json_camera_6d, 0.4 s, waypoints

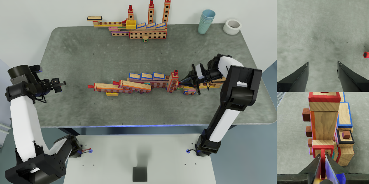R 222 -46 847, -86 25 45, 0 -88 47, 5. L -387 -26 737, -6 -13 99, 98 -19 4, 42. Camera 823, -1 -48 -88
{"right": {"position": [0.222, -0.046, 0.847], "rotation": [-0.515, -0.403, -0.757, -0.005, -0.881, 0.473], "gripper": 0.005}, "left": {"position": [-0.387, -0.026, 0.737], "rotation": [-0.184, -0.974, -0.136, 0.981, -0.190, 0.036], "gripper": 0.042}}

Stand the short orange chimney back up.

{"right": {"position": [0.224, -0.046, 0.847], "rotation": [-0.515, -0.403, -0.757, -0.005, -0.881, 0.473], "gripper": 0.021}, "left": {"position": [-0.343, -0.046, 0.766], "rotation": [-0.354, -0.906, -0.233, 0.935, -0.350, -0.061], "gripper": 0.033}}
